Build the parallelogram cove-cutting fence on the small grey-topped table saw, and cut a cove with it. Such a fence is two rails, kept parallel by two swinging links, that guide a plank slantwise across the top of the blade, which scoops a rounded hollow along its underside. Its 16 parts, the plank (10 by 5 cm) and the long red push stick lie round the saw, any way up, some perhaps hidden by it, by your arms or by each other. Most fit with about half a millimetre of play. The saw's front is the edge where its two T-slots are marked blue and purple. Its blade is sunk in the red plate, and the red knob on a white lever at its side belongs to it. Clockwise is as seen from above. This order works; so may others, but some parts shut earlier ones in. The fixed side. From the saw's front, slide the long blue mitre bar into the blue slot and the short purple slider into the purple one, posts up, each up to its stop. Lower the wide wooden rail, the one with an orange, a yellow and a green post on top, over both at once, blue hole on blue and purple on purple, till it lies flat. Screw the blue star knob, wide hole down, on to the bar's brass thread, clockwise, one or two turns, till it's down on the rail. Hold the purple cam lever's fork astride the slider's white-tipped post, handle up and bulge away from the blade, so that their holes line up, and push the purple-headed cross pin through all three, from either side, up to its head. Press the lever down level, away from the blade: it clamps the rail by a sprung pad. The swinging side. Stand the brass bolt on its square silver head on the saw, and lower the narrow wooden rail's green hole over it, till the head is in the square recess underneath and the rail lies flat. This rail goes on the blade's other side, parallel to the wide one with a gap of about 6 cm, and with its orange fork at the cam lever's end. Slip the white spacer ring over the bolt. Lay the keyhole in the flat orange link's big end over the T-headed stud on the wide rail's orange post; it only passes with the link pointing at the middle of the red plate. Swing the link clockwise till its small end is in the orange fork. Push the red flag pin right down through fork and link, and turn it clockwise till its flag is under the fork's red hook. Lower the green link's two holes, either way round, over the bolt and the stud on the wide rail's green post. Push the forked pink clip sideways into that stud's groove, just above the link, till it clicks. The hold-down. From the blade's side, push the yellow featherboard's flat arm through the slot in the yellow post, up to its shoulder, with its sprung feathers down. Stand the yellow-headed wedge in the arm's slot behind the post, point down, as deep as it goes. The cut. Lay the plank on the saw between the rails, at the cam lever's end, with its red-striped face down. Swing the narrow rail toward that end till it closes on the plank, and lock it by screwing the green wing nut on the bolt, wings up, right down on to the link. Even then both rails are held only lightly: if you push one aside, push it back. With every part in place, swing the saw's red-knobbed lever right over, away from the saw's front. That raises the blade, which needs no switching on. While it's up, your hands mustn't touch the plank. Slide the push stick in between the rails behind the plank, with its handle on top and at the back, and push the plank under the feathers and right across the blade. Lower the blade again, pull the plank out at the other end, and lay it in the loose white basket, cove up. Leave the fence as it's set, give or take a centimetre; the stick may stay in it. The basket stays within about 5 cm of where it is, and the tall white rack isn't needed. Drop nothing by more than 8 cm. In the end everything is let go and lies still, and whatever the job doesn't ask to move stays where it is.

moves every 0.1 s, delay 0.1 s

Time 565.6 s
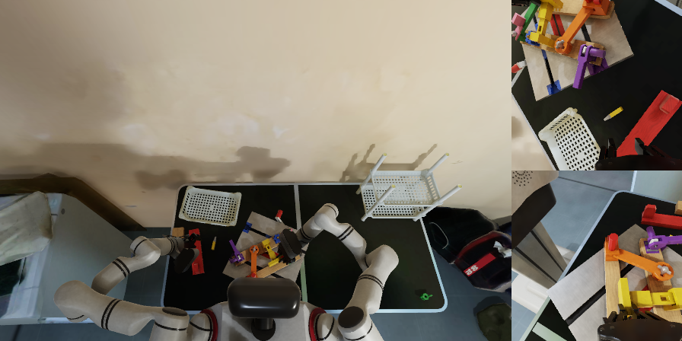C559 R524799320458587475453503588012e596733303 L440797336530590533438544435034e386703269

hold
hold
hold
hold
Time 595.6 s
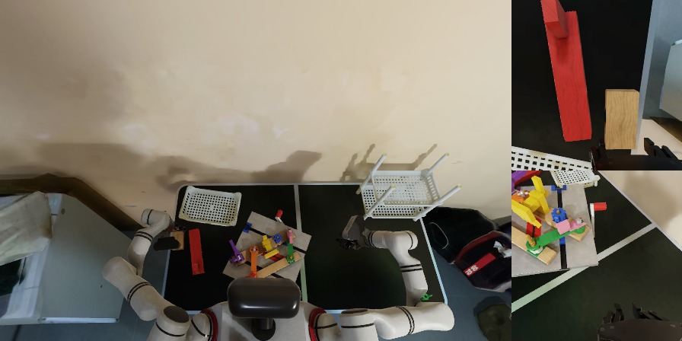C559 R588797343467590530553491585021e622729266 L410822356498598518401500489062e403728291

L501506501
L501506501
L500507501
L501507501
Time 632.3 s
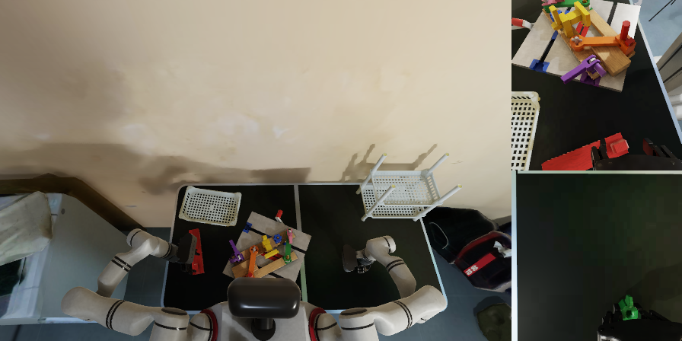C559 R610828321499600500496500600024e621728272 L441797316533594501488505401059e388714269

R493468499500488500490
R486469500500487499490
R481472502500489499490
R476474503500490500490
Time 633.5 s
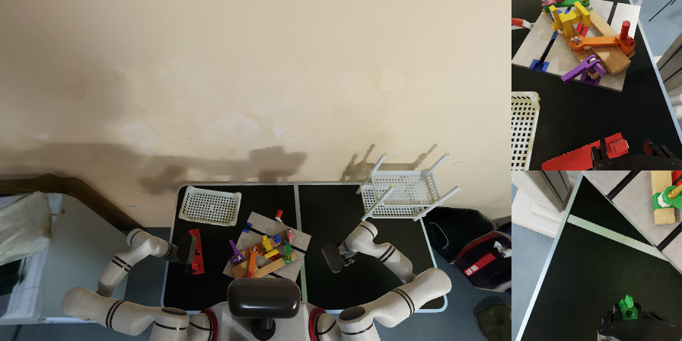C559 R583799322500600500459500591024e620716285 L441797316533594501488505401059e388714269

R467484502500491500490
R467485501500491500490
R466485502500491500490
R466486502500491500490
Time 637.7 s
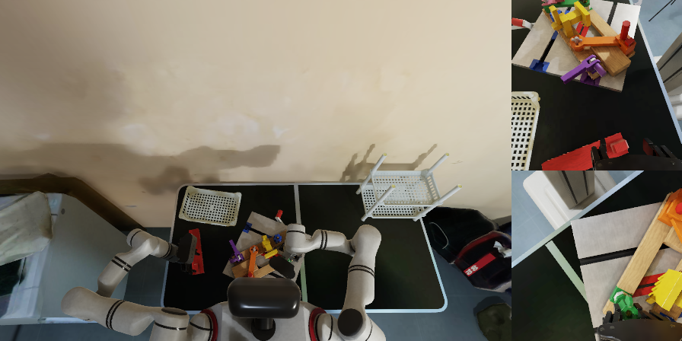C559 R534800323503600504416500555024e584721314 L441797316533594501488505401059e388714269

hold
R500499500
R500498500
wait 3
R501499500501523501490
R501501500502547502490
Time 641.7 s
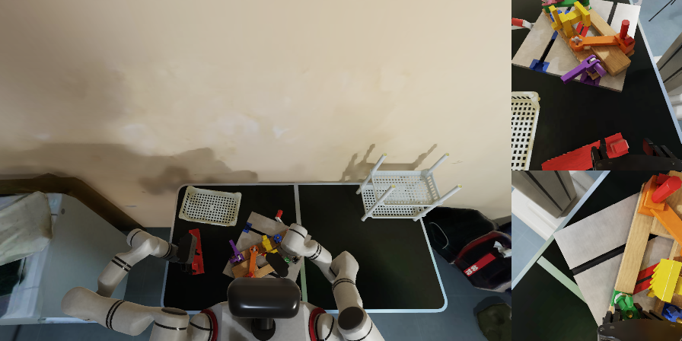C559 R535802324504600504440499580024e570748300 L441797316533594501488505401059e388714269

R498498500502554503490
R498496500502553503490
R499497501502553502490
R500500501502553502490
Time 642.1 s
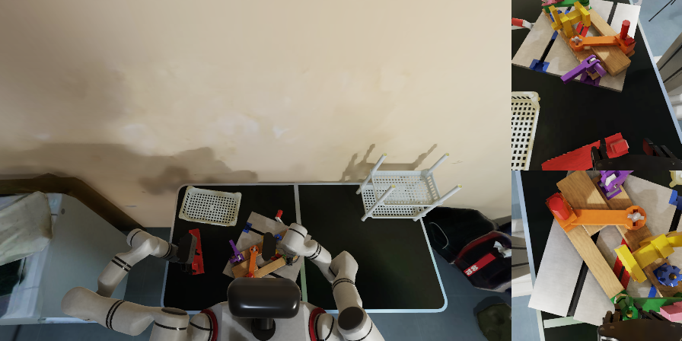C559 R534801323503600504518496598024e569748300 L441797316533594501488505401059e388714269

R500503501502553502490
R500504501502554502490
R500504502502554503490
R500503502503554503490
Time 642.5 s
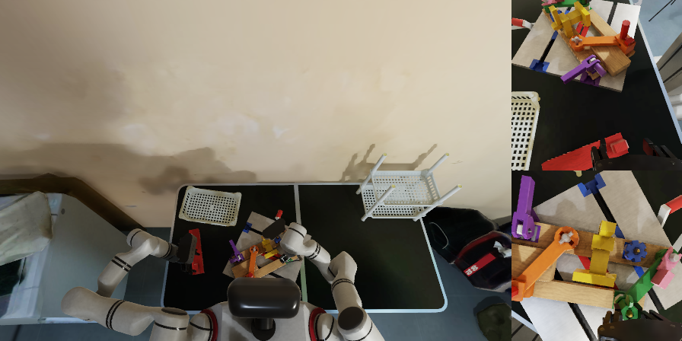C559 R534802323503600503584495555024e568749300 L441797316533594501488505401059e388714269

R500501502503555502490
R500497502502555502490
R500495502502554502490
R501496502502553502490
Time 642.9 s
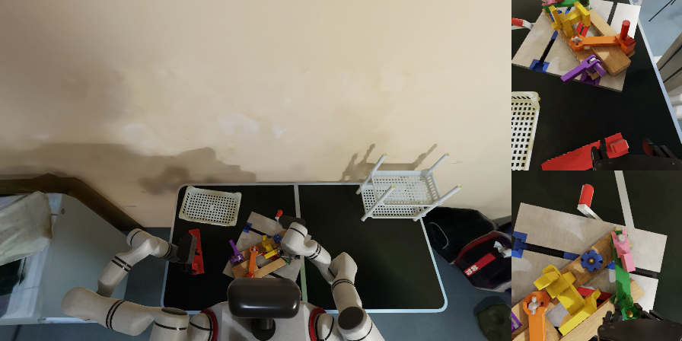C559 R534802323503600504597498474024e569749300 L441797316533594501488505401059e388714269

R501499503503553502490
R500500500500500500490
R500500500500500500490
R499499501501514501490
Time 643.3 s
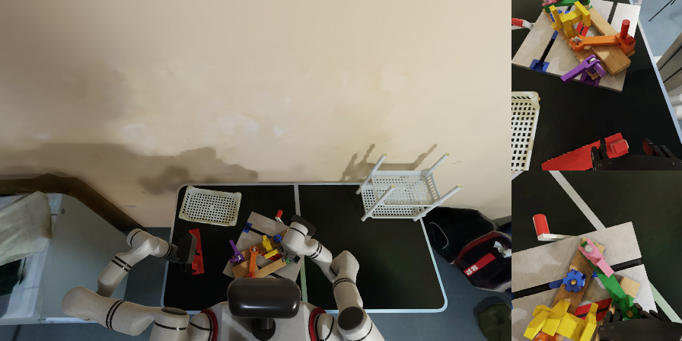C559 R534801323503600503578500438024e570748301 L441797316533594501488505401059e388714269

R501500500500508500490
hold
hold
R500500501501521501490
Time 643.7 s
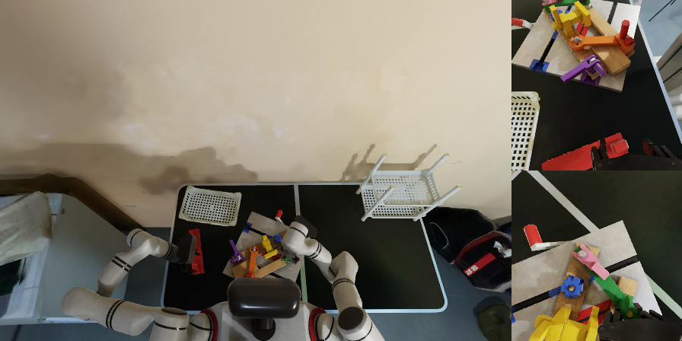C559 R534801323503600503572500431024e569748300 L441797316533594501488505401059e388714269

R500501501502542501490
R500503501502549501490e501502498
R500500500500500500490
R500500500500500500490
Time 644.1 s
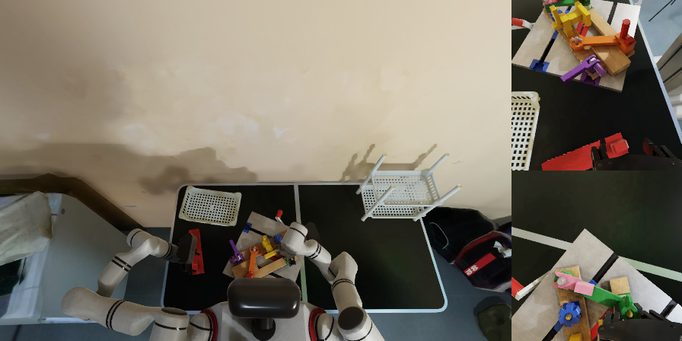C559 R534802322503600503535502406024e569748300 L441797316533594501488505401059e388714269

R500500501501513500490
R500501500500507500490
hold
hold
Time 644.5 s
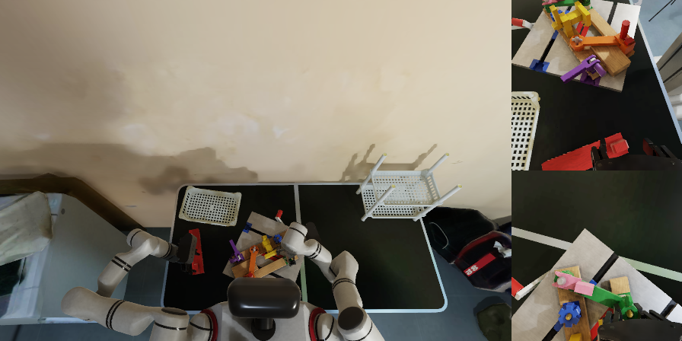C559 R534802322503600503530502405024e569748300 L441797316533594501488505401059e388714269

R500500500500500500514
R500500500500500500510
R500500500500500500508
hold
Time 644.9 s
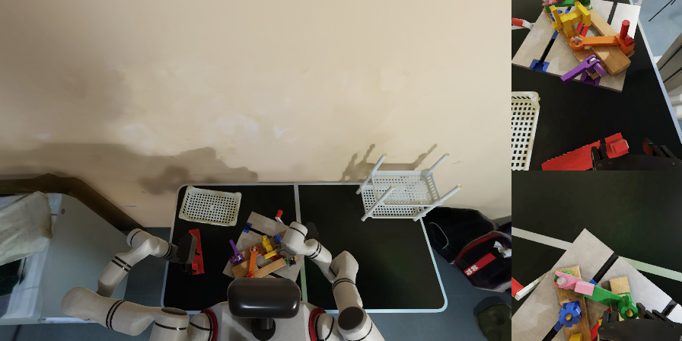C559 R534802323503600503530502405032e569748300 L441797316533594501488505401059e388714269

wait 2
R500493500
R500486500
R500479501
R500476501
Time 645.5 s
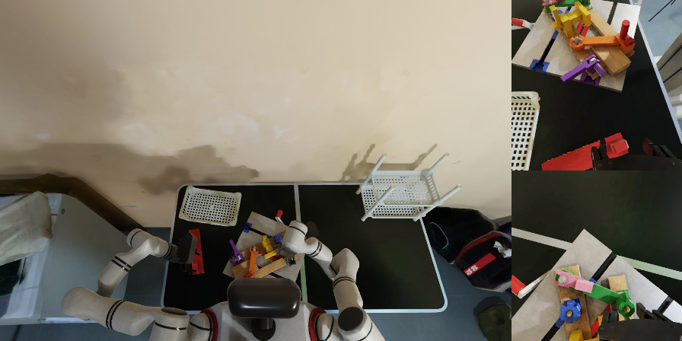C559 R534798322503600502529501404032e570745303 L441797316533594501488505401059e388714269

R500479501
R501483501
R501491501
R501497501
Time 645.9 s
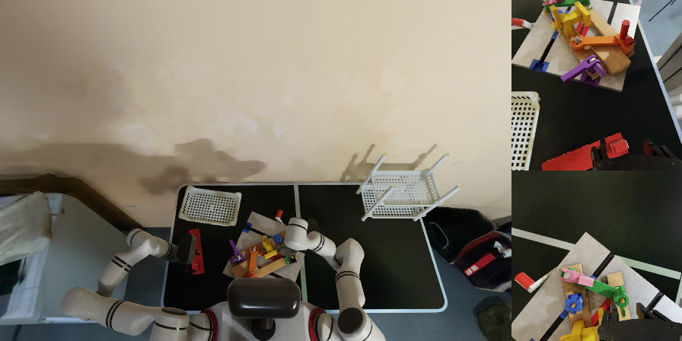C559 R534791322503600503530501404032e572738309 L441797316533594501488505401059e388714269

hold
hold
R502490500500496501500 L496503499499494500495
R503480500500492503500 L492507498498487499495
R513479501500487505500 L486515497498485499489
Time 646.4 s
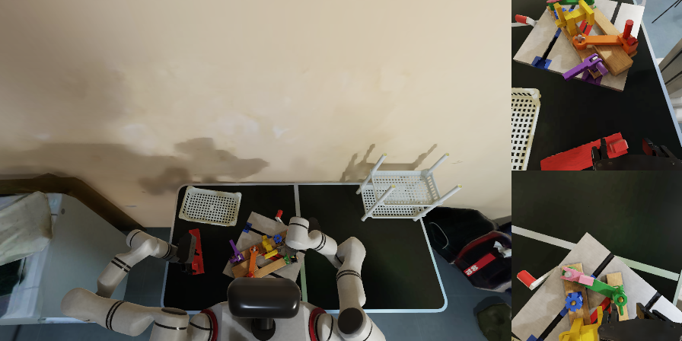C559 R534788322502600502533501406032e575735310 L440797315533594502494504400057e388715267

R523484501500483506500e543482498 L482521496498485500492
R532493500500485506500e553484489 L485526496497485499494
R536498500501487505500 L490529497497485499500
R538503499501489505500 L497525499498490499500
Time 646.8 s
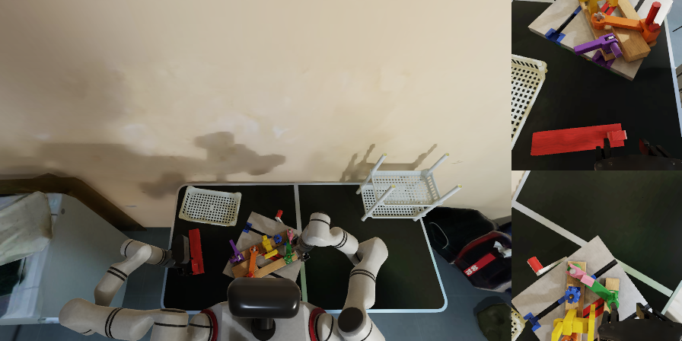C559 R543783322493600502555505417032e589729308 L434806314533594506516501401047e387718261

R537506499501490505500e547491470 L503520499499496499500
R536508499500491504500e545487468 L503511500
R537508500501491503500 L501504500
R536509499501492504500
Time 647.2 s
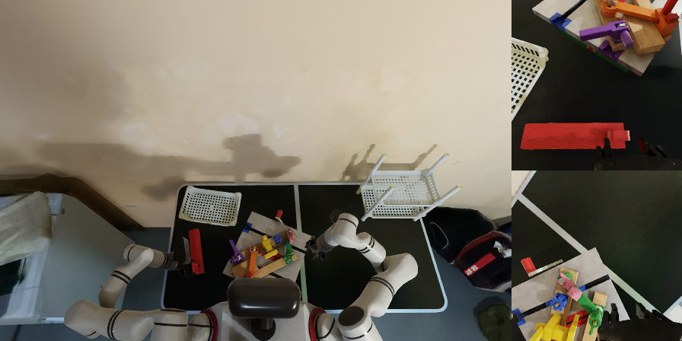C559 R557785322486599501568510428032e607727297 L435812314534594507522499402047e388722260

R536511498501492504500
R535512498501492504500
R534512499501491504500e518496469
R532512499501491505500e514496473
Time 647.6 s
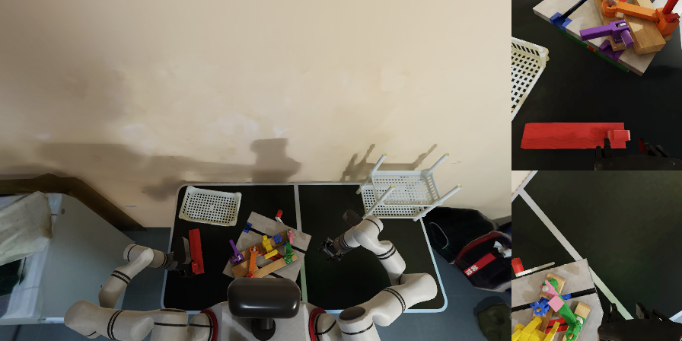C559 R571790322480598501578516440032e616727284 L434813314534594507522499402047e388722260

R529510499501492504500
R521508498501495503500
R516506499501495503500
R514506500502494503500
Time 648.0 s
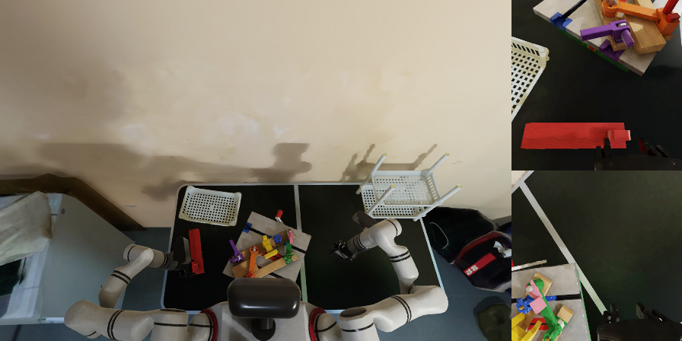C559 R581793322475597499584521450032e620726277 L434813314534594507522500402047e388722260

R513505500502495503500
R511504500501496502500
R509503500501497502500
R507502500501497502500
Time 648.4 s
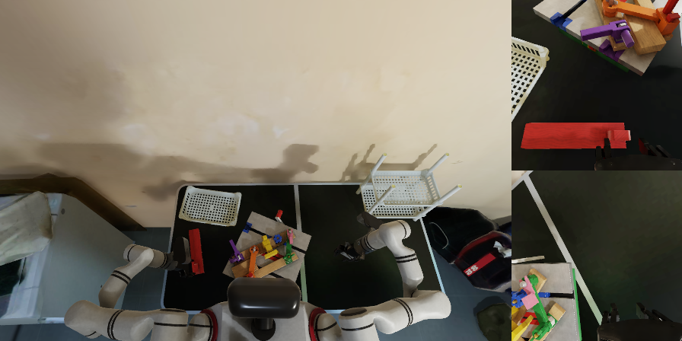C559 R586795322472596499587525458032e621726274 L434813314534594507522500402047e388722260

R506503500501496502500
R506503501502493503500
R506503500503492504500
R505502500502495503500
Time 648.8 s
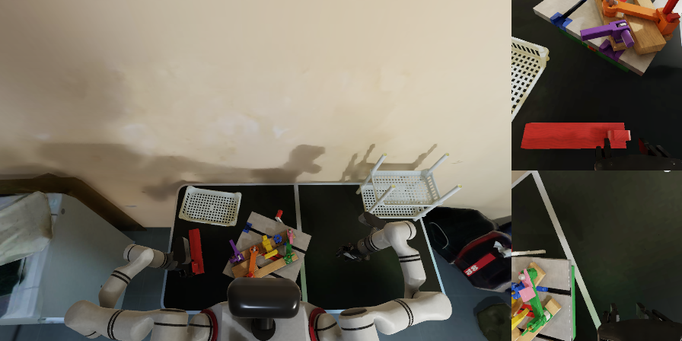C559 R588796322469595499590529467032e622726273 L434813314534594507522500402047e388722260

R503501500
hold
hold
hold
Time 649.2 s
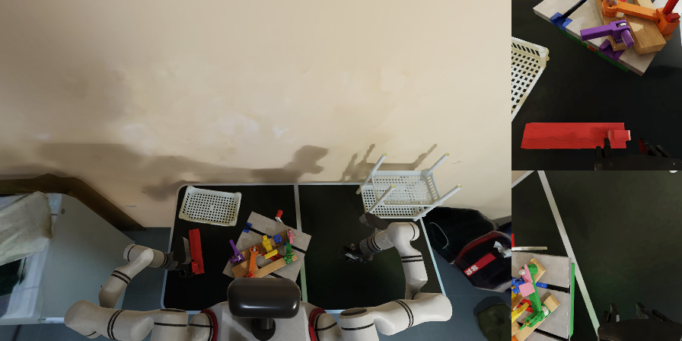C559 R589797322467594498590531470032e622726272 L434813314534594507522500402047e389722260

L502507501
L504513501501501501500
L504510500
L505508500
L505508501
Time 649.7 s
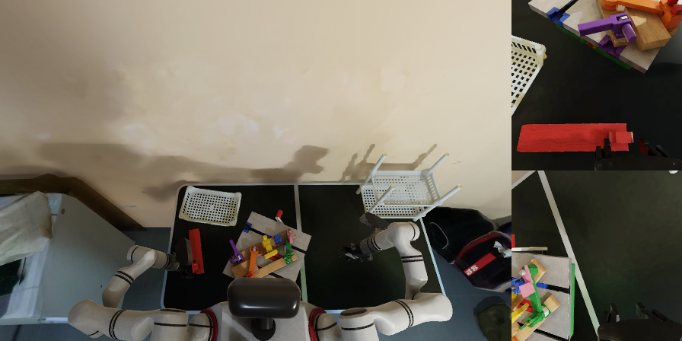C559 R589797322467594499590531470032e622726272 L435816314533594508521501402047e389725260

L504509501
L502506501
L502505500
L502505500
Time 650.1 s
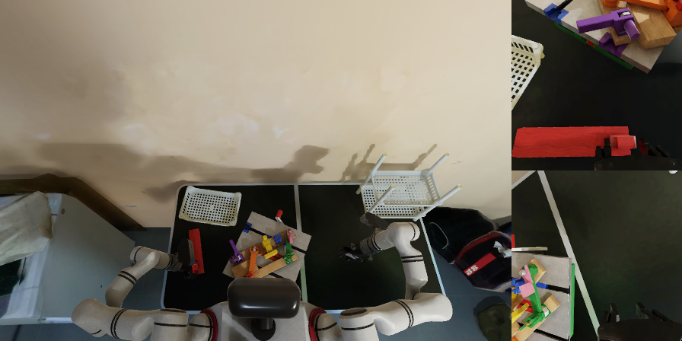C559 R589797322467594499590531470032e622726272 L437819314533594508521501402047e390727261

L502506500
L503506501
L502504501
L501502500500500499460
